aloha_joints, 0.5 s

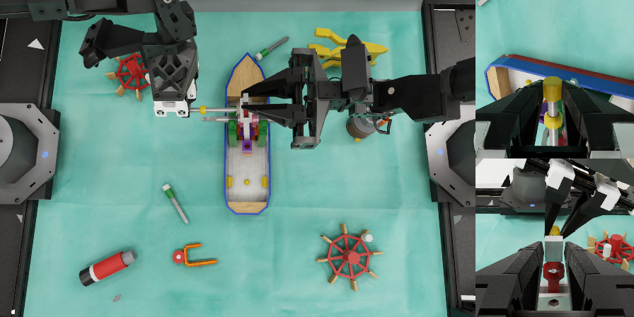R joints -13 8 52 -15 -59 7, 54 -17 192, 0 100 0, 100 0 0, 13. L joints 21 10 10 -22 80 -153, 58 100 148, -40 1 -92, 92 1 -40, 13. Camera -133 2 687, 19 1 -98, 1 -100 -1
[0.369, 0.171, 0.175, -0.391, 1.388, -2.675, 0.20, -0.227, 0.137, 0.901, -0.253, -1.034, 0.124, 0.21]

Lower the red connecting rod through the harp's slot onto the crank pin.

[0.369, 0.171, 0.175, -0.391, 1.388, -2.675, 0.00, -0.226, 0.207, 0.927, -0.241, -1.114, 0.099, 0.00]
